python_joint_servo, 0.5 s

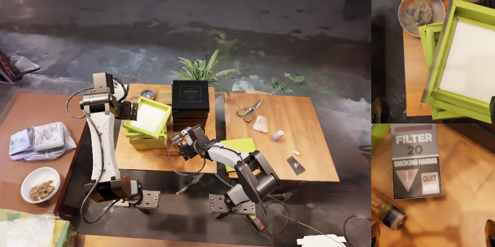R joints 38 85 38 -12 -2 -2, 260 -10 48, 39 34 -85, 65 -76 -1, 93. L joints 13 77 99 -84 5 12, 274 266 317, 47 1 -88, -1 -100 -2, 98. Camera -162 10 1000, 51 1 -86, 5 -100 3
right.servo_j([0.662, 1.476, 0.666, -0.213, -0.032, -0.028])
right.gripper.move(0.093)
left.servo_j([0.222, 1.344, 1.723, -1.471, 0.089, 0.216])
left.gripper.move(0.098)

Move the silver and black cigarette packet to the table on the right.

right.servo_j([0.682, 1.473, 0.711, -0.148, -0.051, -0.059])
